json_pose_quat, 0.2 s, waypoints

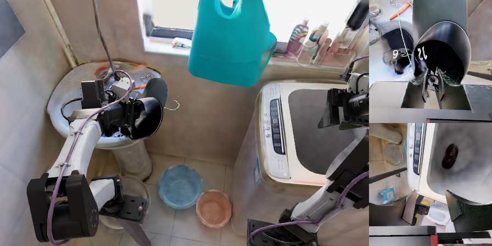R 302 -363 705, 38 29 -88, 23 -95 -21, 69. L 271 281 627, 75 -26 -60, -29 -96 5, 21. Camera -200 -7 1288, 58 12 -80, 19 -98 0
{"right": {"position": [0.302, -0.363, 0.705], "rotation": [0.131, -0.965, -0.091, -0.207], "gripper": 0.069}, "left": {"position": [0.271, 0.281, 0.627], "rotation": [0.090, 0.887, -0.119, 0.438], "gripper": 0.021}}

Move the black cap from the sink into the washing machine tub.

{"right": {"position": [0.292, -0.321, 0.736], "rotation": [0.183, -0.945, -0.128, -0.240]}, "left": {"position": [0.283, 0.241, 0.657], "rotation": [0.112, 0.847, -0.189, 0.485], "gripper": 0.000}}
